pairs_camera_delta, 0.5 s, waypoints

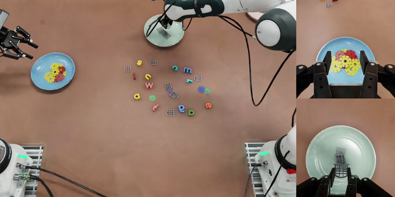R 94 -354 1265, -8 33 94, 79 -56 26, 30. L -476 -193 1098, 77 41 49, -20 89 -42, 53. Camera 1083, 0 -42 -91

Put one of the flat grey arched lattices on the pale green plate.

R: position x=-26 y=-14 z=+63 rotation rx=+1.2 ry=-0.4 rz=-2.2 grip=-30 | L: position x=+0 y=-1 z=+2 rotation rx=+0.3 ry=+0.1 rz=+0.0 grip=+1
